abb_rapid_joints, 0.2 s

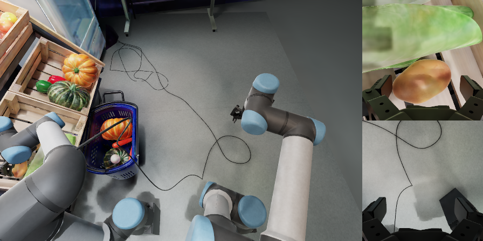R joints -204 -117 115 -90 -90 18, 333 -249 630, 3 -2 -100, -66 -75 -1, 85. L joints -133 -80 106 -119 -67 150, 202 799 509, -25 30 -92, -93 17 31, 85. Camera -96 24 1362, 54 1 -84, -1 -100 -2
T_ROB_R: MoveAbsJ [-204.0,-117.3,115.3,-90.2,-90.0,17.6], vmax, fine, tool0;
T_ROB_R: g_MoveTo 85.0;
T_ROB_L: MoveAbsJ [-133.3,-80.1,105.7,-118.6,-67.2,150.1], vmax, fine, tool0;
T_ROB_L: g_MoveTo 84.8;

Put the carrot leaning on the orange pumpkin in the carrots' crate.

T_ROB_L: MoveAbsJ [-133.7,-81.7,104.7,-116.3,-67.2,149.7], vmax, fine, tool0;
T_ROB_L: g_MoveTo 85.0;
